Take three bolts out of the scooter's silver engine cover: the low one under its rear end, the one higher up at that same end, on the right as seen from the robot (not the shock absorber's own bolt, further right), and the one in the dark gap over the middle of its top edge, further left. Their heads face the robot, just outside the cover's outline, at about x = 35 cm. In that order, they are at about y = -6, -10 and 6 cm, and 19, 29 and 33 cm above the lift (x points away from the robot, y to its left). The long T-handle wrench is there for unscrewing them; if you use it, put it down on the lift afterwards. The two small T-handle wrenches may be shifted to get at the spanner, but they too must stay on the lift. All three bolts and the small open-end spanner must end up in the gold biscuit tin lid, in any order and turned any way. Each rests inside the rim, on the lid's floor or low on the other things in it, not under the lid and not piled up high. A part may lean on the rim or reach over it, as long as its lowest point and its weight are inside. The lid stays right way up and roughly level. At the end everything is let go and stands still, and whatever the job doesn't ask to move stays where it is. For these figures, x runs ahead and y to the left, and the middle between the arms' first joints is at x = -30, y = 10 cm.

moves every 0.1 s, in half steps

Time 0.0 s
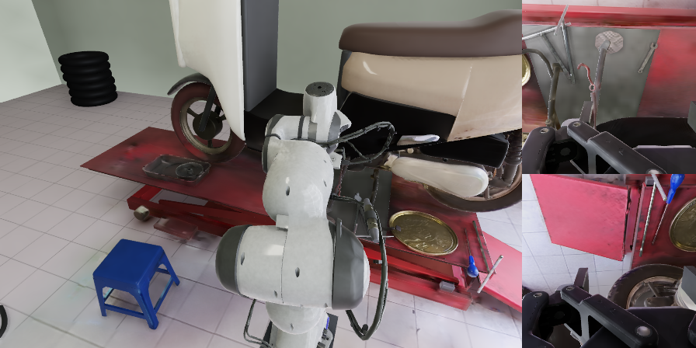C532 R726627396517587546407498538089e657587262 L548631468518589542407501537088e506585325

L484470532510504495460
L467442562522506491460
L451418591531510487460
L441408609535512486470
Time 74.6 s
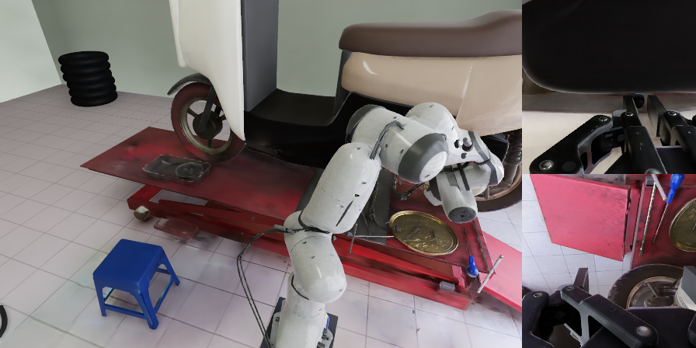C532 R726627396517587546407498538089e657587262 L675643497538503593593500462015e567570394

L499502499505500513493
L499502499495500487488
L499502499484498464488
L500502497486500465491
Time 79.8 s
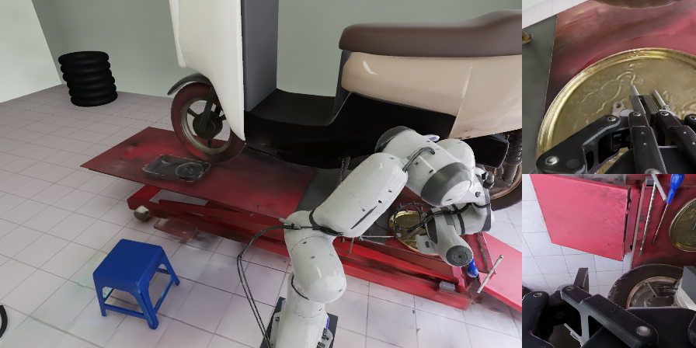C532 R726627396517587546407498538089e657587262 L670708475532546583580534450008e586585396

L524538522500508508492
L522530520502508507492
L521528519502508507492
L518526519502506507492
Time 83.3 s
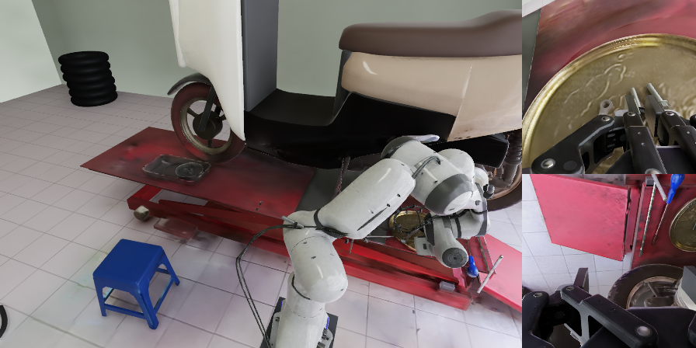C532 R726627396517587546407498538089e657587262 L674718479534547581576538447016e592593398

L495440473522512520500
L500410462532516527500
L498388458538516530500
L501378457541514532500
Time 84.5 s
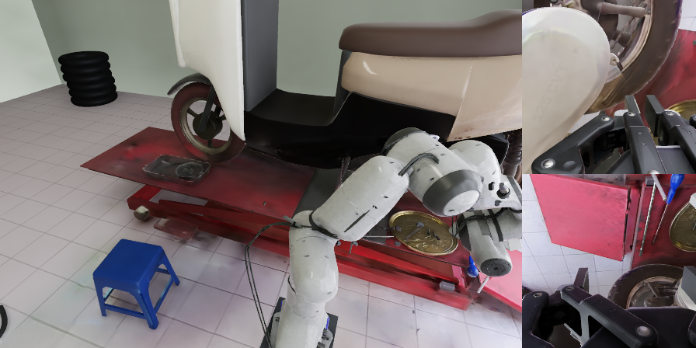C532 R726627396517587546407498538089e657587262 L691677463540520590529590467016e584581384

L551388501540500537500
L556392510540498537500
L559394519541498535500
L561400540541496535500
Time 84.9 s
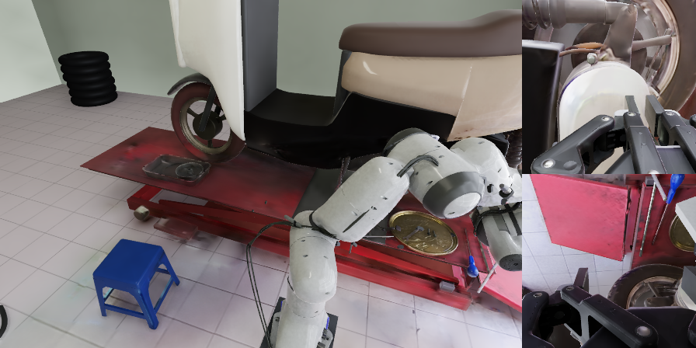C532 R726627396517587546407498538089e657587262 L700661463541509591510598485016e584581383

L562406560543494536500
L545438552531494526500
L528468537520494513500
L515492519512494505500
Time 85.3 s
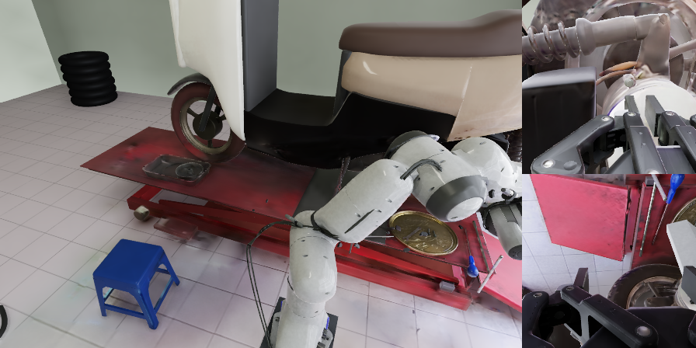C532 R726627396517587546407498538089e657587262 L707651469540502592497600499016e586583383

L508500512507494501500
L503498511506494500500
L500494511504494498500
L499494510
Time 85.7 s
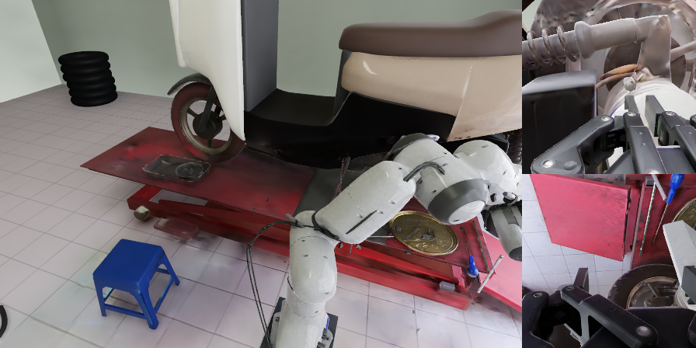C532 R726627396517587546407498538089e657587262 L708651469539500592496600501016e588585383

L496496507
L496500504
hold
hold
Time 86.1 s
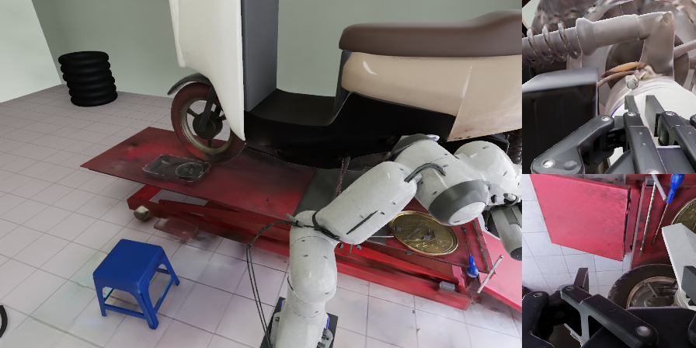C532 R726627396517587546407498538089e657587262 L707651470537500593497600502016e588585383

hold
hold
hold
L509498514500496500500e509510505
L529496548500488500500e533540517
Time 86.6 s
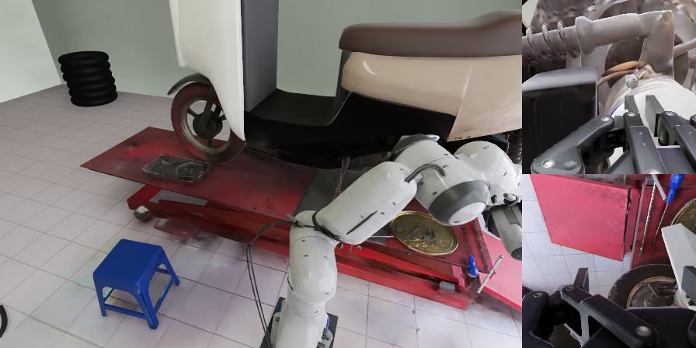C532 R726627396517587546407498538089e657587262 L707651471536500593496600501016e589586383

L546498580500482500500e554570530
L550504587501482499500e557578536
L544510565501488499500e547564529
L533512535
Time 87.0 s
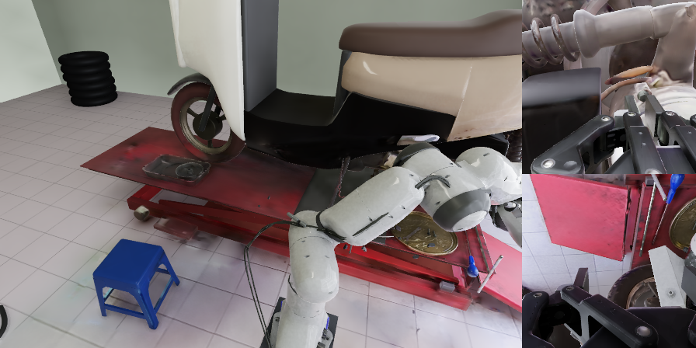C532 R726627396517587546407498538089e657587262 L712650481528500596497600501015e594593386

L520512516
L513506507
L509502505
L504498504
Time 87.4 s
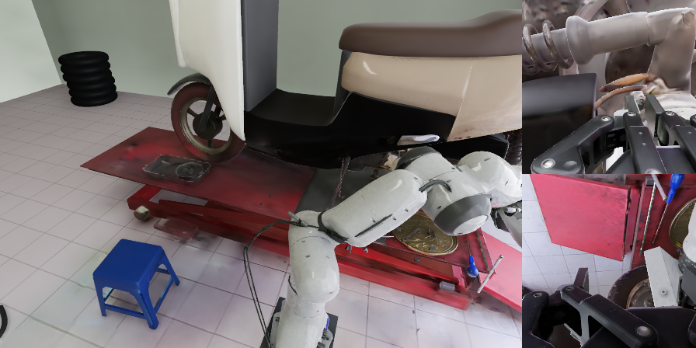C532 R726627396517587546407498538089e657587262 L714651482527499596497600502015e596596387

L504500504
L503502503
L503504500
L501506499
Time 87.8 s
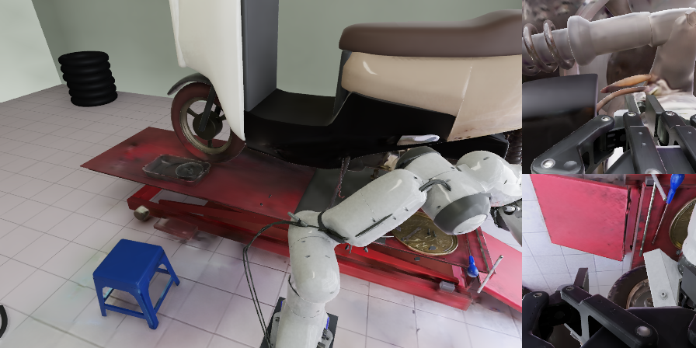C532 R726627396517587546407498538089e657587262 L714651483527499596497600501015e596596388

L501504499
hold
hold
L500500500500502500484
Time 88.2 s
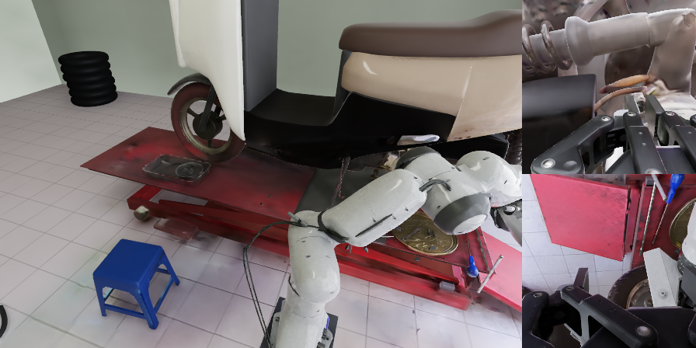C532 R726627396517587546407498538089e657587262 L714651482527500596497600501014e596596388

L500500500500502500484
L500500500495502490487
L500498500492502479492
L500498500492502479492
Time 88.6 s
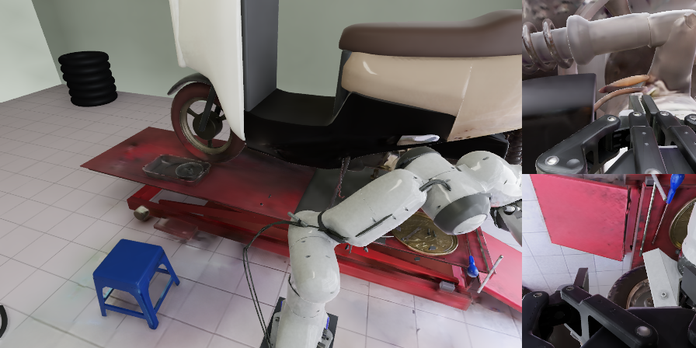C532 R726627396517587546407498538089e657587262 L714651482527500596500600500008e596596388

L500498500494502483492
L500500500494502489492
L500500500494502492492
L500498500489502479492
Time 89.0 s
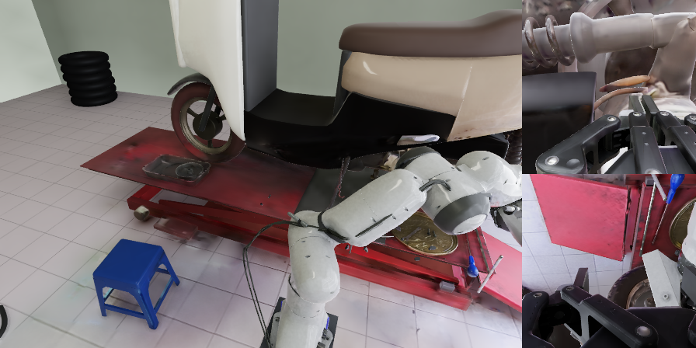C532 R726627396517587546407498538089e657587262 L714651482527500596504600499008e596596388

L500498500484502464492
L500498500480502454492
L500498500477502451492
L499498501477502449492
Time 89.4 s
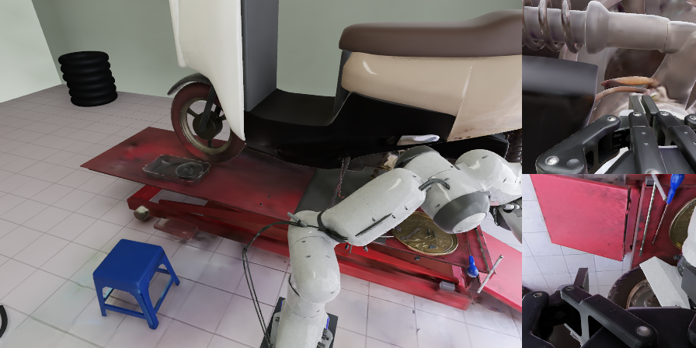C532 R726627396517587546407498538089e657587262 L714651482527501596525597492008e596595388

L499498501477502449492
L499498501477504449492
L497498500477504449492
L497498500477504449492
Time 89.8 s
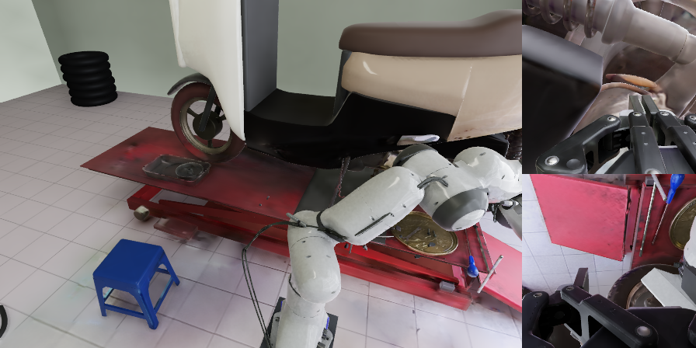C532 R726627396517587546407498538089e657587262 L714651483527504596548586483008e595594389

L497498500477504449492
L497498500475504450492
L497498500475506450492
L497498500477506449492
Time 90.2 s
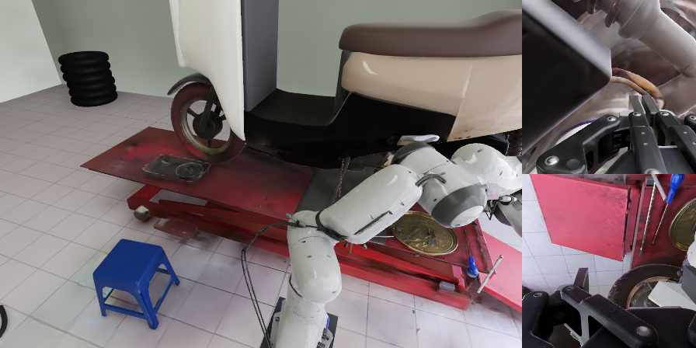C532 R726627396517587546407498538089e657587262 L714650483529507596568569475008e594593390

L497498500477506449492
L497498500478506450492
L496498499478506450492
L494498497478506450492
